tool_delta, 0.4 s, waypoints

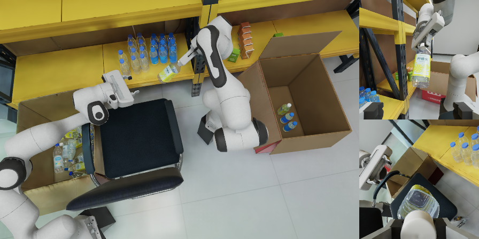R 9 884 630, -68 69 -26, 30 58 76, 30. L -234 916 522, 84 28 46, 48 1 -88, 73. Camera 1734, 0 94 34, 100 0 0

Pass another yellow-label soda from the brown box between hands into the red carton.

R428627465451490533470 L444444361520471491501
